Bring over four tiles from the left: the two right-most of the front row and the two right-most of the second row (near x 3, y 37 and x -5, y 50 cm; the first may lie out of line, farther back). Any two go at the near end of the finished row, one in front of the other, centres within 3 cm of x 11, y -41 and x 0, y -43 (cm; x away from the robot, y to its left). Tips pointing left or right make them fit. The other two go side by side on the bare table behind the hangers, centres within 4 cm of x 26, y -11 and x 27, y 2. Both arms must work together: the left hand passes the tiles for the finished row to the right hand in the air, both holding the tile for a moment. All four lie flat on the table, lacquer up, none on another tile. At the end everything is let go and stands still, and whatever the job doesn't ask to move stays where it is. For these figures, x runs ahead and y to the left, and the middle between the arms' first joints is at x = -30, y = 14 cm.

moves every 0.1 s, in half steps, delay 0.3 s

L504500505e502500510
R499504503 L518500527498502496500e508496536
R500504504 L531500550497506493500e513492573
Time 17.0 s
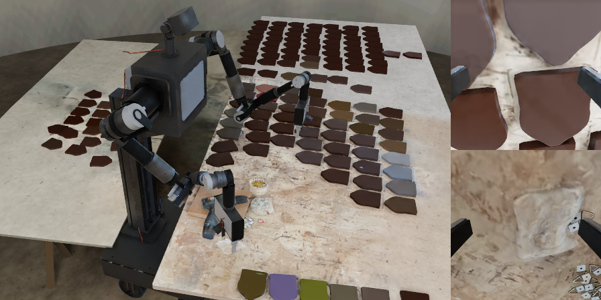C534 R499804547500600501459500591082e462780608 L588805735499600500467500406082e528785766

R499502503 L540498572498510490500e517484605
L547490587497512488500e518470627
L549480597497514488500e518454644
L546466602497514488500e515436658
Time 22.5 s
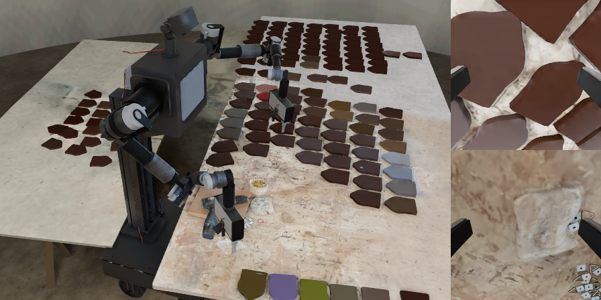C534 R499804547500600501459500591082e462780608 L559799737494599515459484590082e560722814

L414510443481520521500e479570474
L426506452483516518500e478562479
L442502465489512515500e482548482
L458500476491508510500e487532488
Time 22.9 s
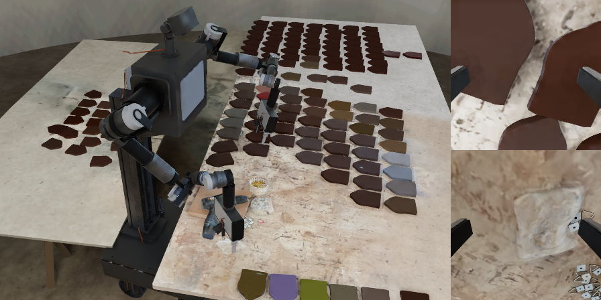C534 R499804547500600501459500591082e462780608 L537804721477597504482492598082e558740806

L475500487493506505500e490518496
L491500495e496508500
hold
hold
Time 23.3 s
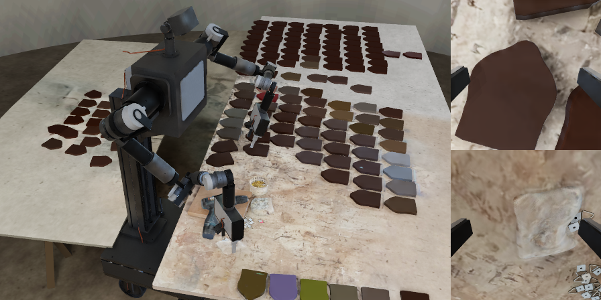C534 R499804547500600501459500591082e462780608 L526804714468595498491499600082e554749803

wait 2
L493508494
L489518489
L486522486
L487520488
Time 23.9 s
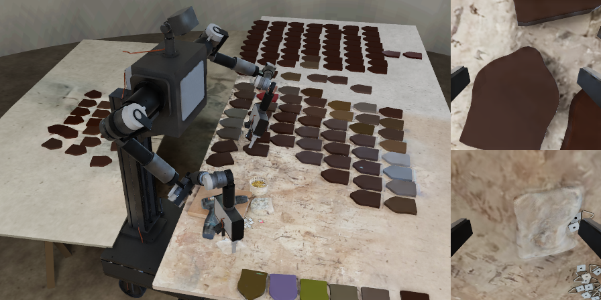C534 R499804547500600501459500591082e462780608 L525804713468595497492500600082e554750802

L493522494e482530494
L497526499e478532500
L496524500
L498516501
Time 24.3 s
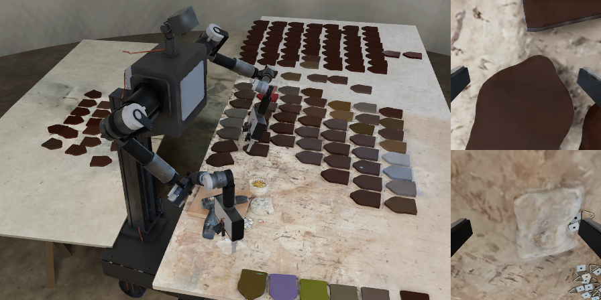C534 R499804547500600501459500591082e462780608 L522808711468595497492500600082e553753800

L500512500
L512508502
L523504503e492510501
L522500502e489512500
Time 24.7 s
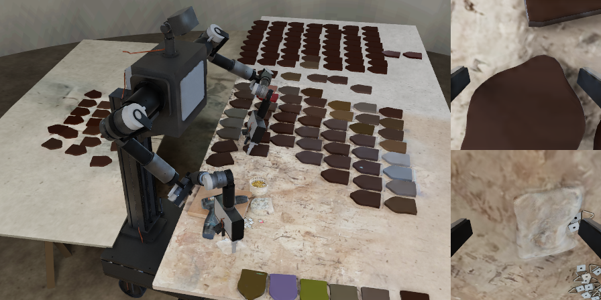C534 R499804547500600501459500591082e462780608 L522812711468595497492500600082e550757800

L509500501501498502468
L502500499501498502468
L502500499500500500470
L500500500500500500470
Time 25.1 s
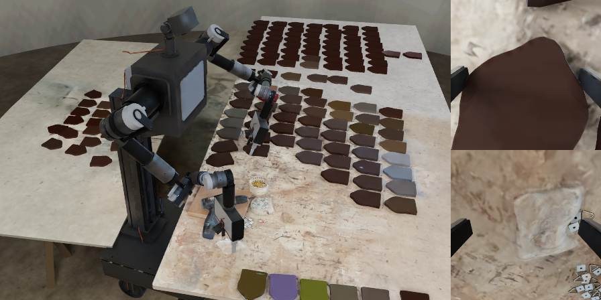C534 R499804547500600501459500591082e462780608 L526813711468595498492500600081e549758800

L500500500500500500470
L500490500
L500480500
L504476500
L508474499
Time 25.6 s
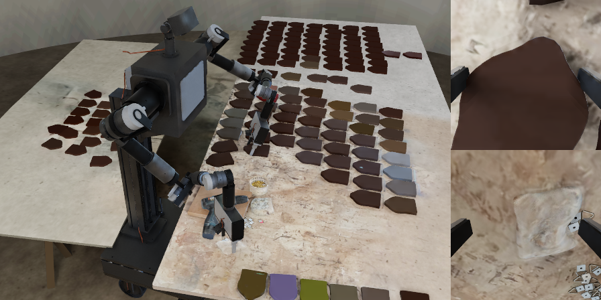C534 R499804547500600501459500591082e462780608 L526813711467594498491500600081e549758800

L511474500e500504494
L511472500e498506494
L507474497
L510474498
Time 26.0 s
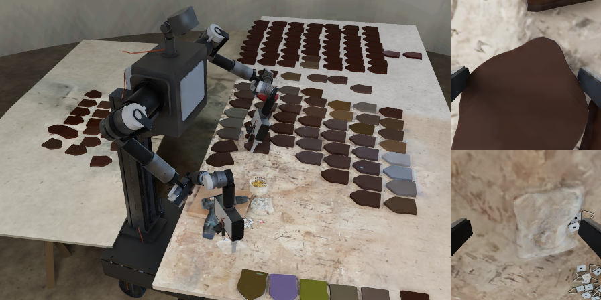C534 R499804547500600501459500591082e462780608 L527808711467595498491499600081e550757799

L511472500
L509482501
L504494500
Le493510499
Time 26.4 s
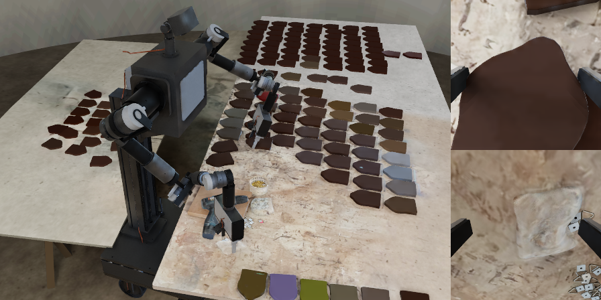C534 R499804547500600501459500591082e462780608 L529803711467594498492499600081e551757798

Le493510499
hold
hold
hold
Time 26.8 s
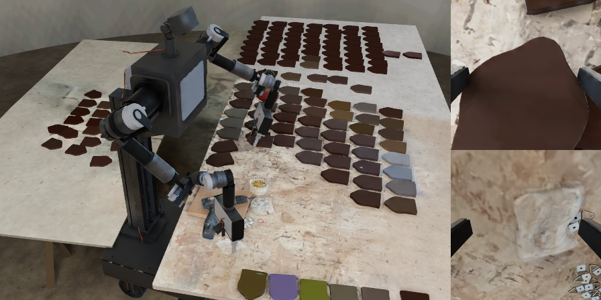C534 R499804547500600501459500591082e462780608 L529801712467594498491500600081e551756798

R507500501502496499500e502500499
R523498503504486494500e507498491
R546494507509474490500e514494481
R565490512513462484500e523490471
R584484515515450479500e529488464
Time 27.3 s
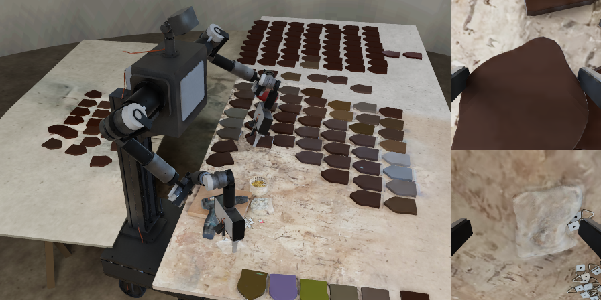C534 R500804548501600502456499590082e463780608 L529801712467594498491500600081e551757798

R593474520517440473500e534484458
R599462524517434467500e538478452
R600450528517430463500e539474447
R597438531517426458500e541470442
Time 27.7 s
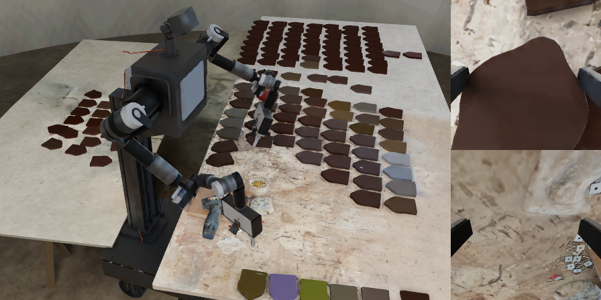C534 R516801552512598514428499570082e467778602 L529801711467594498491500600081e551757798

R593422531519424451500e542464439
R582408531519424447500e542460439
R571398529517428441500e538458441
R556390525516432439500e535456442
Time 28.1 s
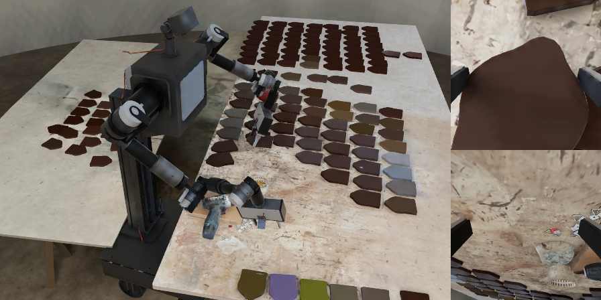C534 R537790559526589538404519522082e475772591 L529801711467594498491500600081e551757798

R543384519515436437500e533454443
R529386514515444437500e529454449
R516390508515452442500e524456453
R507396501514458445500e521458457
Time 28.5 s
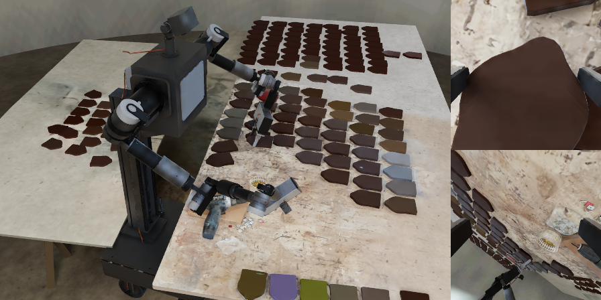C534 R551768566532568566423559476082e483763578 L529801711467594498491500600081e551757798

R501408497510464450500e517462463
R498424496509474459500e513470469
R498444496507482469500e509478479
R497468497504490483500e505486487
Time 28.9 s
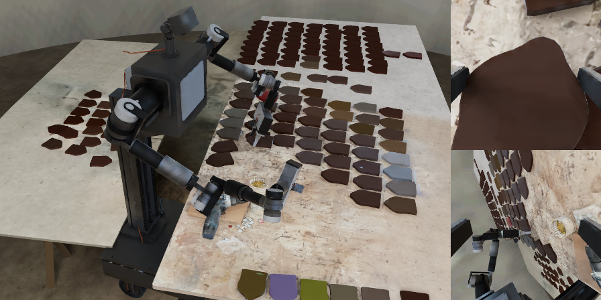C534 R554745568530546584468587464082e488754569 L529801711467594498491500600081e551757798

R499488498502496495500e502494495
hold
hold
hold
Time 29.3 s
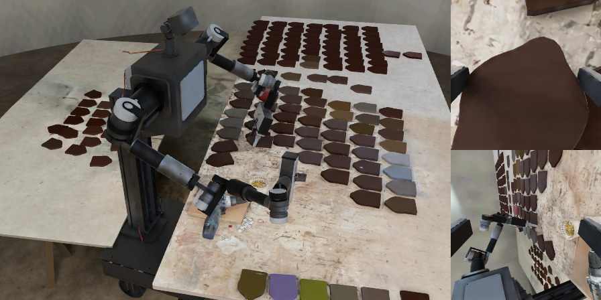C534 R554735568528537589489593465082e490750565 L529801711467594498491500600081e551757797

hold
L500498489499498503490e504498494
L496494458499492507490e517488473
L490488422500486511490e535474442
L488478388502480516490e548458413
L487468358504472520490e556438390
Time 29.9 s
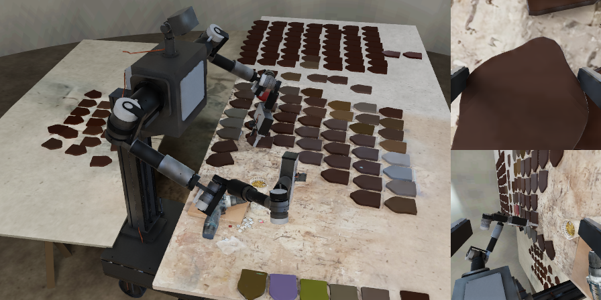C534 R554735568527536589489593465082e490750565 L529801709466594497490500599081e552756795

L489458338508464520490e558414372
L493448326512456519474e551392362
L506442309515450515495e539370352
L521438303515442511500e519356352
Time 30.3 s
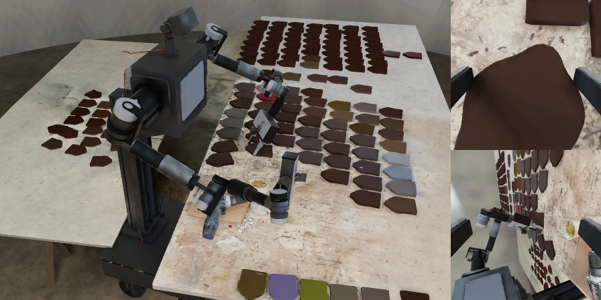C534 R554735568527536589489593465082e490750565 L526795683454588491471495595065e561745777

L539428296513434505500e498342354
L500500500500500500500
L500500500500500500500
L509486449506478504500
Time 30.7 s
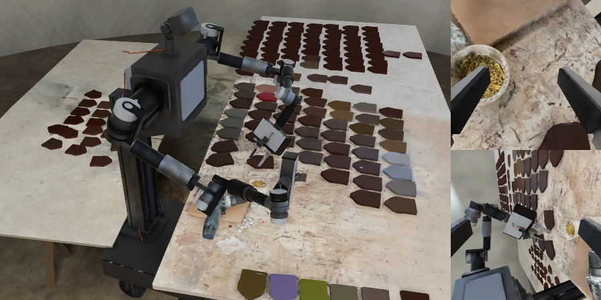C534 R554735568527536589489593465082e490750565 L528783641449583478435480573051e569721749

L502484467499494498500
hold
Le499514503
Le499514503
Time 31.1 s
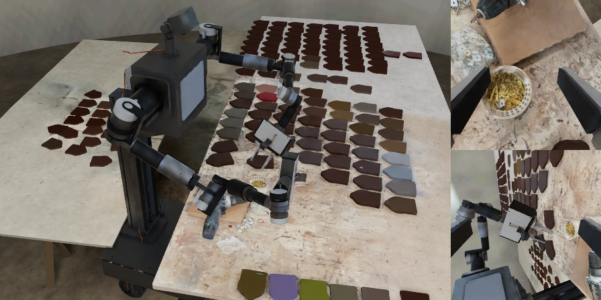C534 R554735568527536589489593465082e490750565 L529780635450583476431479569051e568712742

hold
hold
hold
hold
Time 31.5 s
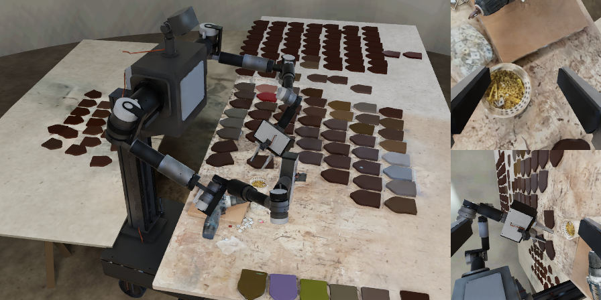C534 R554735568527536589489593465082e490750565 L529781636451584476431479569051e568714742

L500500500501500502532
L502500499500500500532
L502500499500500500509
hold
hold
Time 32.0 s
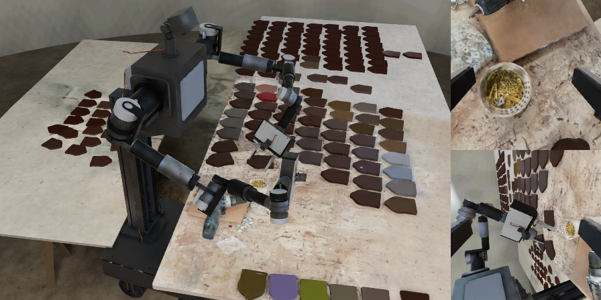C534 R554735568527536589489593465082e490750565 L529781636450584476431478569078e568714742

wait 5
L499504509499504498500e502502506
L499516529497516493500e504506516
L499532555495532487500e505510524
L499544576492544482500e507514534
L499550593493554479500e507516543
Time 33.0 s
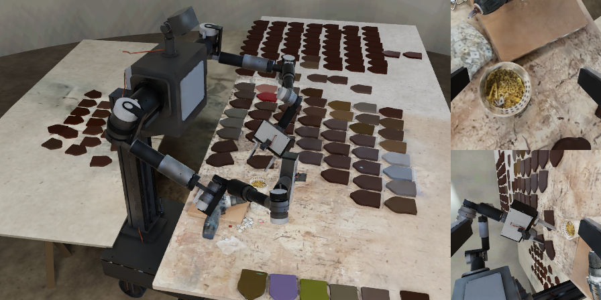C534 R554735568527536589489593465082e490750565 L529781637451584477433480571083e568714743

L499554608493564479500e506518547
L500552615492568480500e507520553
L500548615492568482500e506520556
L497542609496566484500e503520550
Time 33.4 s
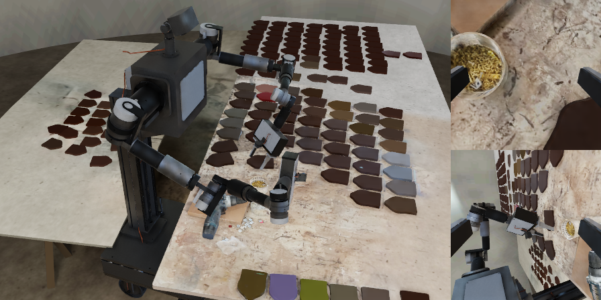C534 R554735568527536589489593465082e490750565 L529791654457590489462493592083e570717750

L497534597497560488500e501518545
L498526579496552491500e502514540
L498518559498538494500e500508530
L499508535499520498500e499506518
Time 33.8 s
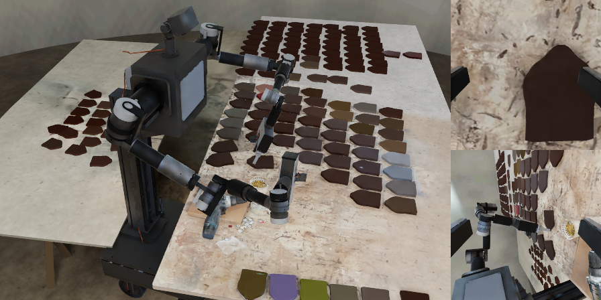C534 R554735568527536589489593465082e490750565 L529800678468595504512500599083e571721761

L499504513500508500500e499502509
hold
hold
hold
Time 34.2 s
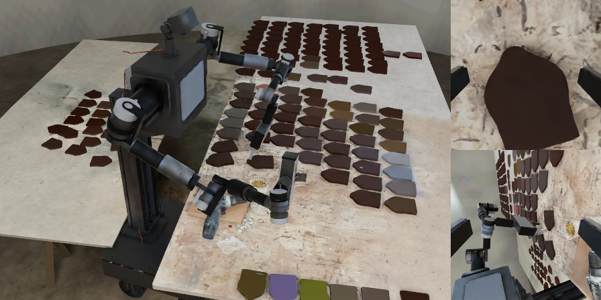C534 R554735568527536589489593465082e490750565 L529803688473596510536500593083e571723767

hold
L496510502
L492522506
L489526509
L490524506500498500500
L495526504
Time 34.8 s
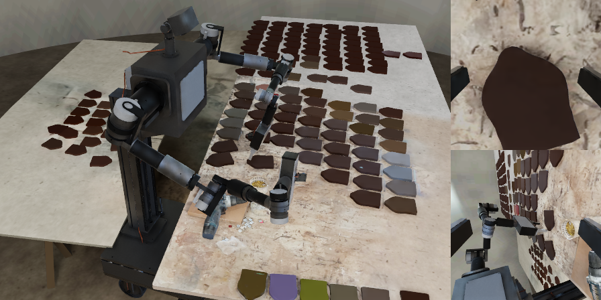C534 R554735568527536589489593465082e490750565 L528805689474596510536500593083e571724767

L499528503
L498524501
L498518501e494524500
L500512500e493522503
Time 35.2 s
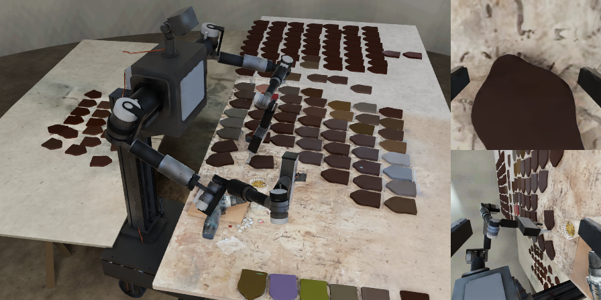C534 R554735568527536589489593465082e490750565 L527810690474596510536500593083e570727768

L509506496
L520502492
L520502492
L512502497500500500467
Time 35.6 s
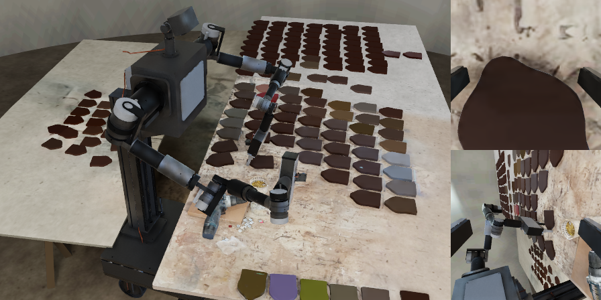C534 R554735568527536589489593465082e490750565 L527814690473596510536500593083e569731768

L504500498500500500467
L500500500500500500470
L500500500500500500470
L500500500500500500470
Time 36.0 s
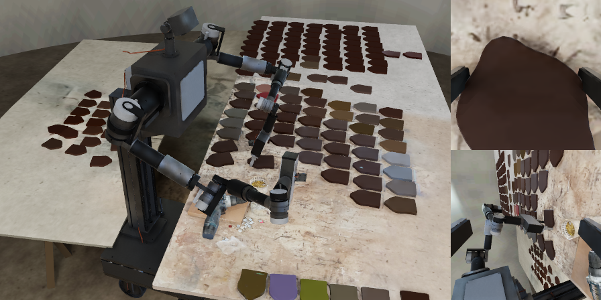C534 R554735568527536589489593465082e490750565 L530814689473596510535500594081e569730768

L500490500
L500480500
L504474498
L507472497
L508474494
L509472496
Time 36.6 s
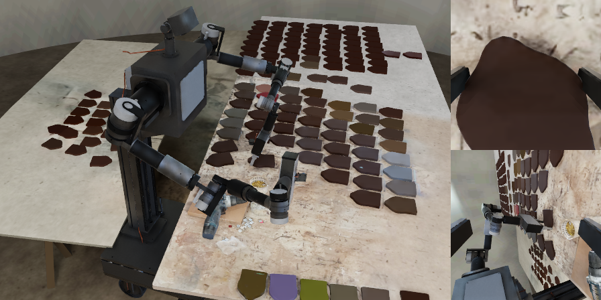C534 R554735568527536589489593465082e490750565 L530812689473596510535500594081e569729768

L507472497
L507474495e499498498
L507472497e499498498
L505482496
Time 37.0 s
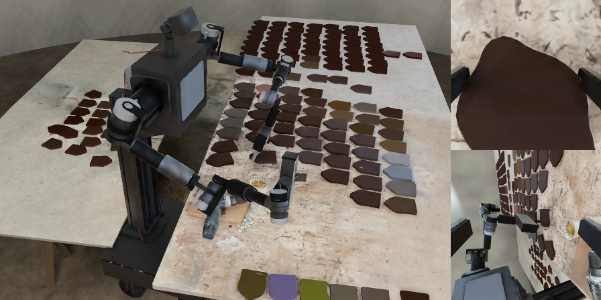C534 R554735568527536589489593465082e490750565 L532806689473596510535500594081e570726768

L501494497
hold
hold
hold
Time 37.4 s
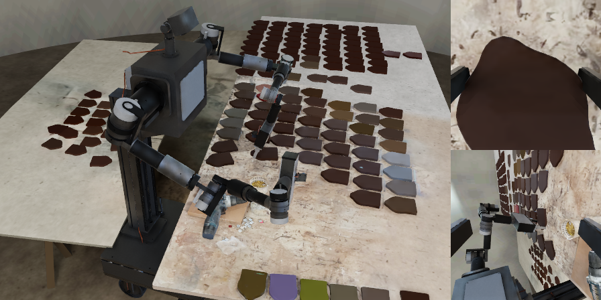C534 R554735568527536589489593465082e490750565 L533802688473596510535500594081e570725767

L501498487500496500490e501492491
L504486451499482503490e505472465
L509470401497462503490e506444435
L517450357497446503490e503416408
L526430321495434504490e492394386
L538408292492424506490e476378378
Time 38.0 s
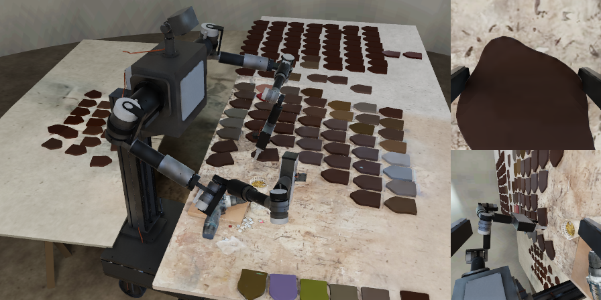C534 R554735568527536589489593465082e490750565 L534800680471596506525501597081e571720762

L546386271484418504490e460368376
L552364264480416504490e440368382
L553352281476422505490e429380395
L552340295469430504490e421392409
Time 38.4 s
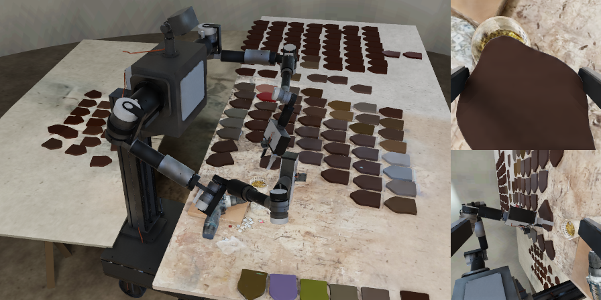C534 R554735568527536589489593465082e490750565 L540784640468593484471506595081e568699740

L547350331469442504490e426414431
L527378381476460504490e440438449
L513426432486476502490e462466470
L505472474496492500490e484486487
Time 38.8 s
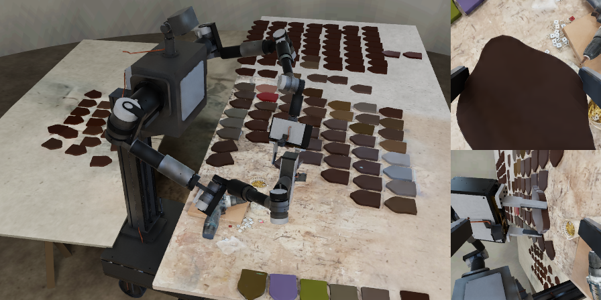C534 R554735568527536589489593465082e490750565 L551751594482585451423519561081e554675719

L500494496
hold
hold
hold
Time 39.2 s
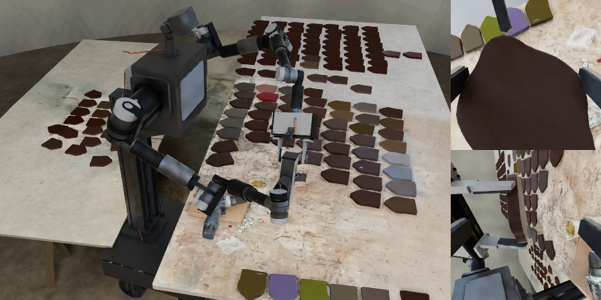C534 R554735568527536589489593465082e490750565 L554738580489580440415523546081e547668712

R499496507497496493500e500502500
R497490523491486478500e498504501
R495490526490484476500e498504501
R497496514496492491500e498502501
hold
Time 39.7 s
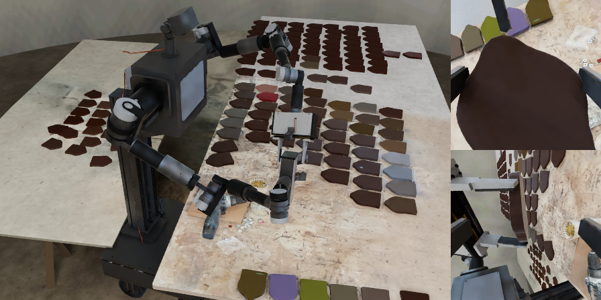C534 R553734569527536589496593464082e490750565 L554737580489579440415523547081e547668712

hold
hold
hold
R506508515e498506512
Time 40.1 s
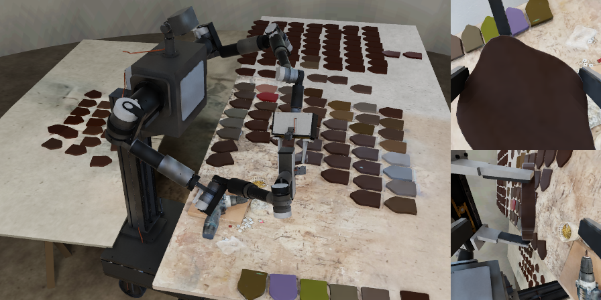C534 R553732571524537590505592461082e490751565 L554737580489579440415523546081e547668712

R515522541e498518531
R515524548e496520536
R507514527e498510520
R502504506
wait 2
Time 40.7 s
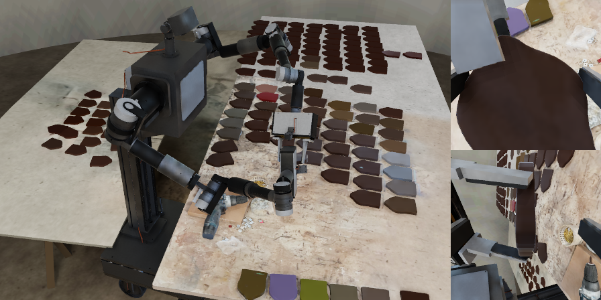C534 R555736578524537590505592461082e489753569 L554737580489579440415523546081e547668712

hold
R500500500499500498460
R500500500499500498460
R500500500500500500460
R500500500500500500460
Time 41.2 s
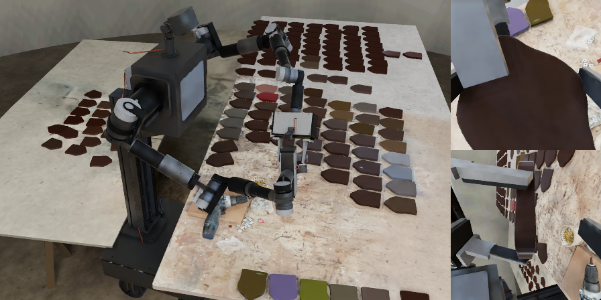C534 R555736578524537590505592461069e489753570 L554737580489579440415523546081e547668712

R500500500500500500473
R500500500500500500490
R500500500500500500490
R498500501500500500490
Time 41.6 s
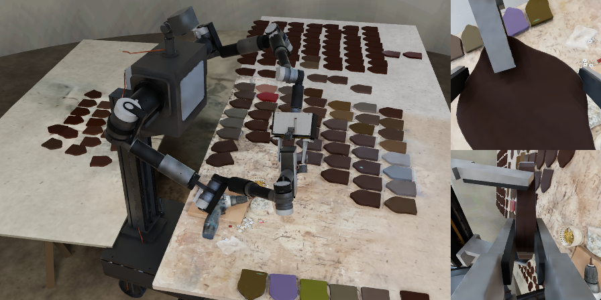C534 R555736578525537590505592461011e489753570 L554737580489579440415523546081e547668712

hold
hold
hold
hold
L500500500500500500514
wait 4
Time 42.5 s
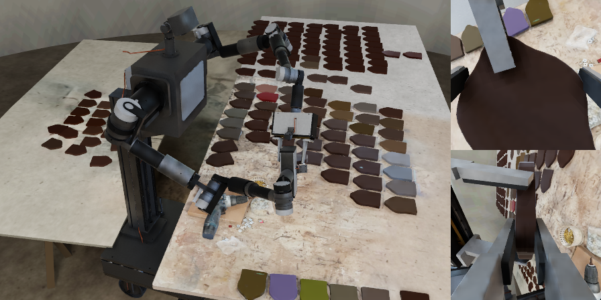C534 R555736578525537590505592461011e489753570 L554737580489579440415523547084e547668712

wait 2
L500490504
L499478509
L500474511
L500472511
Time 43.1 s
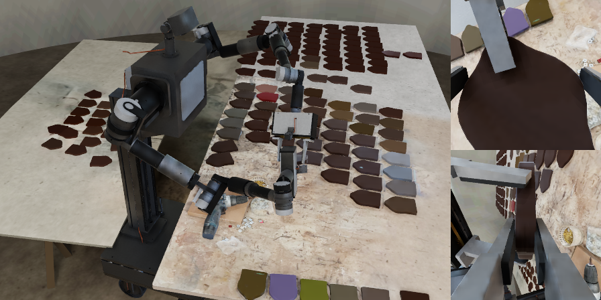C534 R555736578525537589504592461011e489753570 L554737580489580440415523547084e546667712

L499476509
L500488504
hold
hold
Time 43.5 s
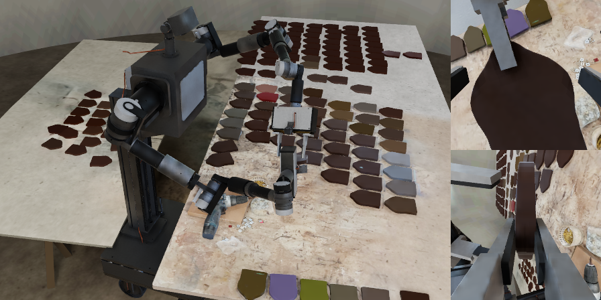C534 R555736578525537589504592461011e489753570 L553732582489580441415524547084e546665714

hold
R495518483e493508488
R475568435499502503490e468528453
R442628375498502510490e435552410
R399670328497504514490e398564380
